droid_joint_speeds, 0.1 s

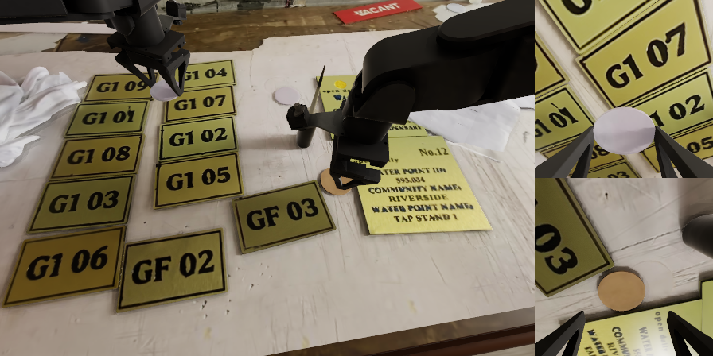R joints -95 34 115 -120 -85 -8 68, 440 -111 51, 0 0 -100, 97 -23 0, 79. L joints 94 -39 -106 92 100 31 -75, 599 211 84, 0 2 -100, -36 -93 -2, 58. Torso joints 20. Base. Camera 219 25 386, 50 -1 -86, -1 -100 1

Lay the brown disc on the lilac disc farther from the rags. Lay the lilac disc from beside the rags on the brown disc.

[0.03, 0.00, 0.00, 0.00, 0.02, 0.00, 0.00, 0.20, 0.00, 0.00, 0.00, 0.00, 0.00, 0.00, 0.00, 0.52, 0.000, 0.000, 0.000, 0.00]
